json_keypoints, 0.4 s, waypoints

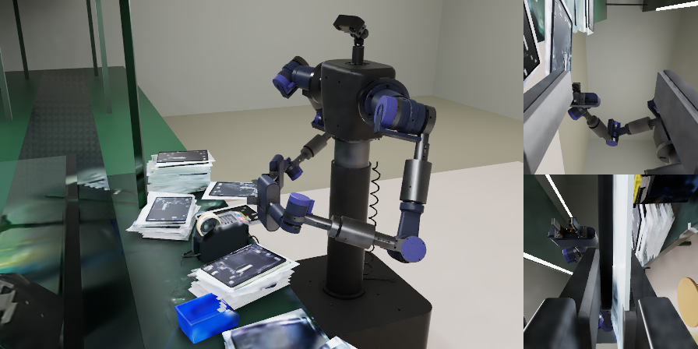R 234 -161 166, 57 82 0, -1 0 -100, 8. L 417 185 301, 0 -100 0, 1 0 100, 46. Camera 936 1677 930, -32 -88 -34, -94 34 0
{"right": {"points": [165.2, -258.9, 166.7, 234.1, -160.6, 180.3, 233.8, -160.5, 152.1]}, "left": {"points": [417.6, 304.9, 301.3, 417.7, 184.8, 333.7, 417.0, 185.0, 268.2]}}

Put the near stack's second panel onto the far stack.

{"right": {"points": [232.7, -206.2, 228.2, 261.6, -92.1, 253.6, 262.1, -89.5, 233.8]}}
